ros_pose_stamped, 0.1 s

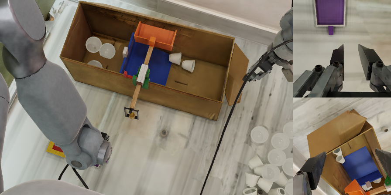R 538 -185 330, -2 19 -98, -91 41 10, 75. L 238 167 112, 15 0 -99, 99 3 15, 21. Camera 110 -14 1211, 29 9 -95, 30 -95 0
right_pose: {position: {x: 0.5377, y: -0.1853, z: 0.3299}, orientation: {x: -0.538, y: 0.837, z: 0.086, w: 0.046}}
right_gripper: {position: 0.0753}
left_pose: {position: {x: 0.2380, y: 0.1673, z: 0.1118}, orientation: {x: 0.696, y: 0.714, z: 0.053, w: 0.054}}
left_gripper: {position: 0.0214}

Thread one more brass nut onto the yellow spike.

right_pose: {position: {x: 0.5377, y: -0.1856, z: 0.3298}, orientation: {x: -0.538, y: 0.837, z: 0.086, w: 0.046}}
right_gripper: {position: 0.0757}
left_pose: {position: {x: 0.2303, y: 0.2290, z: 0.0788}, orientation: {x: 0.665, y: 0.741, z: -0.036, w: 0.087}}
